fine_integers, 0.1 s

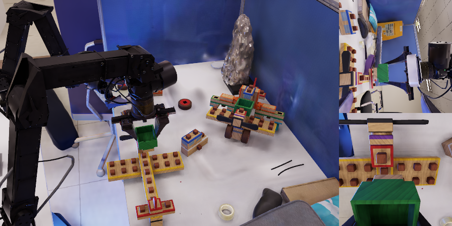R 359 -206 141, 4 2 -100, 98 -19 4, 52. L 356 -4 155, 45 -89 9, -11 4 99, 76. Camera 161 -819 740, 31 71 -63, 92 -40 0
35889,-20550,14115,24199,19898,724,5185,35580,-422,15532,14721,2927,4399,7632

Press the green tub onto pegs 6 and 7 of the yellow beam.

35122,-20872,13583,24230,19924,-97,1050,35585,-426,15537,14720,2926,4401,7728
